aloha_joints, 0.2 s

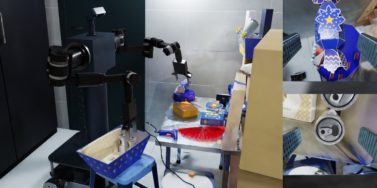R joints -10 36 -104 78 82 -126, 380 -289 23, 8 -2 -100, 6 100 -2, 84. L joints 0 53 -83 -66 109 -121, 500 470 137, 6 50 -86, 98 -17 -4, 84. Camera 942 -1678 822, -32 88 -34, 94 34 0
[-0.001, 0.919, -1.449, -1.149, 1.898, -2.115, 0.99, -0.177, 0.634, -1.813, 1.360, 1.429, -2.193, 1.00]

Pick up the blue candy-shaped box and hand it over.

[0.012, 0.917, -1.458, -1.115, 1.909, -2.189, 1.00, -0.177, 0.634, -1.813, 1.360, 1.429, -2.193, 1.00]
